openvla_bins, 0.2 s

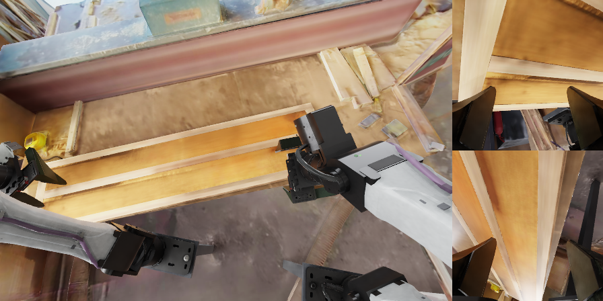R 146 45 515, 3 4 100, 19 98 -5, 87. L -481 113 563, 31 26 91, 74 -68 -6, 87. Camera 560, -9 -42 -90

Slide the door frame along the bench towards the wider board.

128 128 128 128 128 128 255 119 129 126 129 129 127 255
